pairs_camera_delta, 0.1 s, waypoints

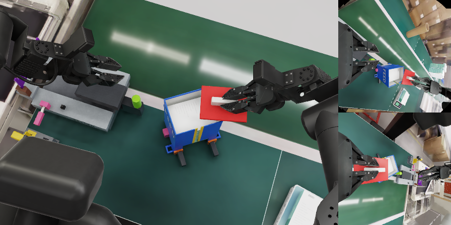R 154 -31 996, -69 18 70, 9 -94 33, 16. L -141 -107 1006, 68 5 73, 28 90 -33, 29. Camera 1200, 0 -34 -94

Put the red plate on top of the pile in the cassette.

R: position x=-37 y=-1 z=+0 rotation rx=+0.1 ry=-3.3 rz=-9.3 grip=-16 | L: position x=+16 y=+2 z=-1 rotation rx=+0.4 ry=+1.2 rz=+0.8 grip=+1
